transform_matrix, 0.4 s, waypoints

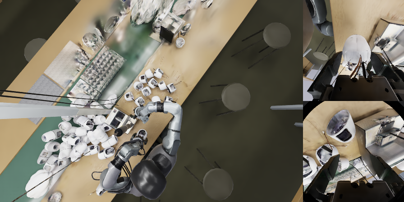R 291 -135 107, 31 28 -91, 17 93 34, 75. L 153 -39 167, 1 -23 -97, 97 23 -4, 67. Camera 202 -209 997, 5 -7 -100, -79 -61 0
right matrix: -0.935 0.172 0.311 0.291 0.261 0.925 0.275 -0.135 -0.240 0.338 -0.910 0.107; gripper: 0.075
left matrix: -0.236 0.972 0.014 0.153 0.944 0.233 -0.233 -0.039 -0.230 -0.042 -0.972 0.167; gripper: 0.067

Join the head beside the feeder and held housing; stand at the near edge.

right matrix: -0.909 -0.413 0.064 0.248 -0.412 0.911 0.031 -0.139 -0.071 0.001 -0.997 0.111; gripper: 0.082
left matrix: -0.236 0.972 0.014 0.153 0.944 0.232 -0.234 -0.039 -0.230 -0.041 -0.972 0.167; gripper: 0.027
